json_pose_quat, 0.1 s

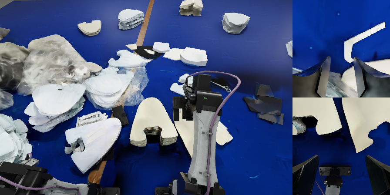R 274 -233 313, 45 -1 -89, 0 -100 0, 87. L 28 566 44, 20 2 -98, -29 -95 -8, 43. Camera -49 -56 873, 62 1 -78, 0 -100 -1
{"right": {"position": [0.274, -0.233, 0.313], "rotation": [0.002, 0.973, -0.001, 0.232], "gripper": 0.087}, "left": {"position": [0.028, 0.566, 0.044], "rotation": [0.027, -0.983, 0.150, -0.100], "gripper": 0.043}}

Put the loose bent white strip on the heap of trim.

{"right": {"position": [0.273, -0.233, 0.313]}, "left": {"position": [0.024, 0.559, 0.024], "rotation": [-0.008, -0.984, 0.146, -0.104], "gripper": 0.044}}
